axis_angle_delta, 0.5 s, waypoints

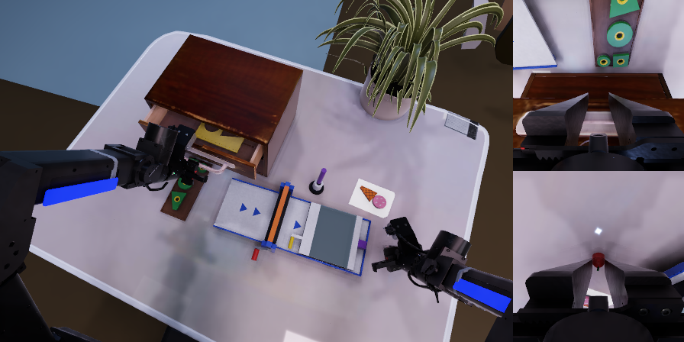R 428 -321 14, 36 22 -91, -52 85 0, 15. L 443 253 137, 48 -5 -88, 9 100 0, 27. Camera 225 -25 803, 36 14 -92, 32 -95 -2

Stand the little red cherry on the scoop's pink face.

right position: 0.0 -0.1 0.0; gripper: 0.7
left position: 5.0 -0.3 0.9; rotation: 0.14 -0.99 0.00 2.1; gripper: 2.8
